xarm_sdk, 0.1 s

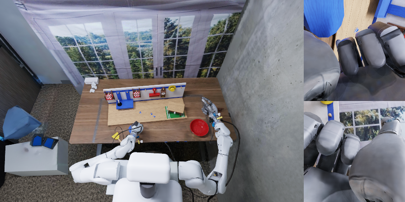R 560 -406 318, 55 80 23, -69 29 66, 59, tips -63 -123 245, -60 -193 245, -21 -128 155, -1 -126 152, 16 -134 143. L 408 125 71, 33 48 -81, 93 -33 19, 91, tips -86 121 215, -87 228 213, -33 154 119, -11 157 116, 4 170 108. Camera -157 -15 1381, 55 0 -83, 1 -100 0
right.set_servo_cartesian([560.1, -405.8, 318.0, 70.7, 45.5, 131.2])
right.set_gripper_position(525)
right.move_thumb(-62.6, -123.5, 244.8)
right.move_index(-59.8, -193.4, 245.5)
right.move_middle(-20.8, -128.2, 154.7)
right.move_ring(-0.7, -126.3, 151.7)
right.move_little(15.8, -133.6, 143.1)
left.set_servo_cartesian([408.1, 124.5, 70.7, 167.1, -33.7, 77.9])
left.set_gripper_position(825)
left.move_thumb(-85.6, 120.9, 214.9)
left.move_index(-87.1, 228.4, 212.8)
left.move_middle(-33.3, 154.2, 119.0)
left.move_ring(-11.1, 157.0, 116.4)
left.move_little(4.3, 169.8, 107.6)

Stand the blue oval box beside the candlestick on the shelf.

right.set_servo_cartesian([560.1, -405.9, 317.8, 70.7, 45.4, 131.3])
right.set_gripper_position(541)
right.move_thumb(-62.4, -124.0, 244.8)
right.move_index(-59.8, -193.3, 245.5)
right.move_ring(-0.7, -126.2, 151.8)
left.set_servo_cartesian([407.8, 121.1, 64.9, 168.0, -41.2, 73.3])
left.set_gripper_position(848)
left.move_thumb(-85.5, 121.1, 214.9)
left.move_index(-87.0, 228.2, 212.9)
left.move_middle(-33.3, 154.1, 119.1)
